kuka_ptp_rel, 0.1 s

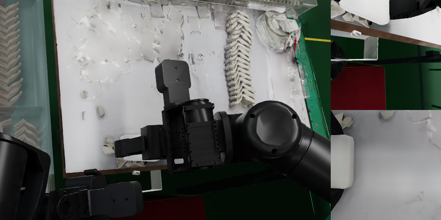R joints 59 -93 -41 -134 -145 38 -62, 270 -296 2, 9 1 -100, 0 -100 -1, 72. L joints -53 9 -95 -113 55 46 19, 191 -270 -42, 6 -77 -64, -100 -1 -9, 2. Camera 156 -3 697, 24 -45 -86, -13 -89 43

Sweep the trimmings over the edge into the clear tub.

R: PTP_REL {A1 -0.01, A2 1.19, A3 0.04, A4 -0.65, A5 0.33, A6 0.43, A7 -0.54}
R: GRIP(32.5)
L: GRIP(0.0)
